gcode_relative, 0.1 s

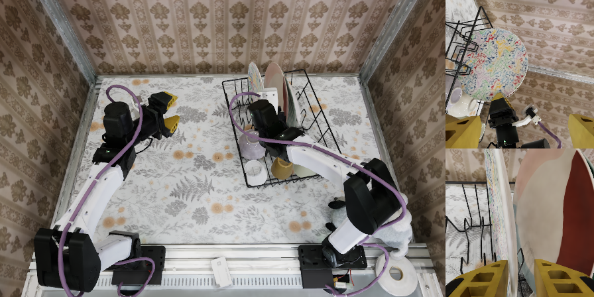R 422 -123 206, 88 -12 -46, -4 -98 19, 18. L 358 163 300, 73 -66 -20, 26 -2 97, 63. Camera -164 24 992, 49 0 -87, 0 -100 0

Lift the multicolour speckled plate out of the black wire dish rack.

T1 G91 G1 X-0.6 Y-0.1 Z0.2 A-0.2 B0.1 C0.1 S0.0
T2 G91 G1 X0.0 Y0.0 Z0.0 A0.0 B0.0 C0.0 S63.9
